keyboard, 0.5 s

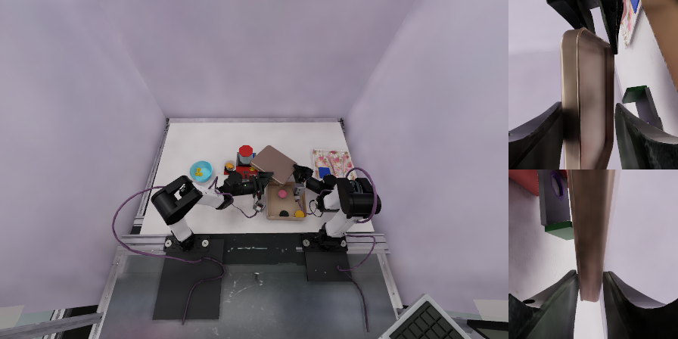R 202 829 494, -81 7 58, 13 -94 30, 21. L 78 791 424, 97 13 20, -14 99 2, 47. Camera 945, 1 86 51, 100 -1 0

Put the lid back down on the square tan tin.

R> x5 L> a8 f1 w7 k1 q13 j3 x1
